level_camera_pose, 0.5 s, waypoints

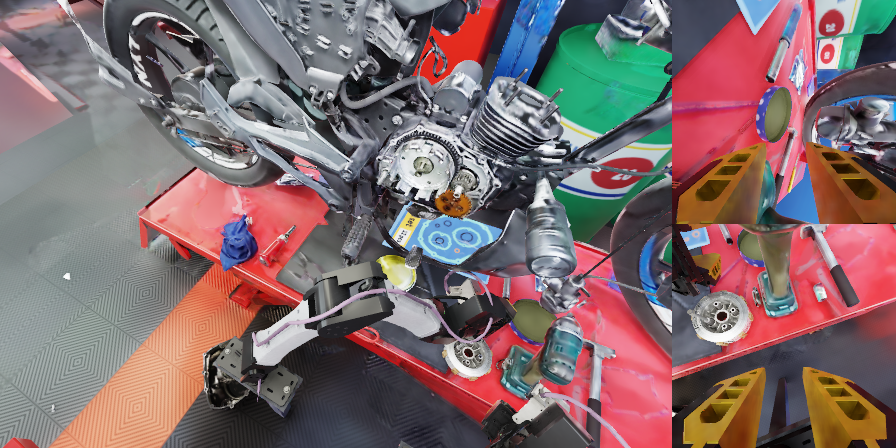R 336 709 87, 43 81 39, 68 -1 -73, 36. L 408 752 323, 83 44 33, 41 -90 17, 37. Camera 838, 0 78 63, 100 0 0
R584677272543581539568499427036 L602688331583544533541410517037

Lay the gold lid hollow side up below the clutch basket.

R584677272543581539568499427037 L600687330583545534541411518038
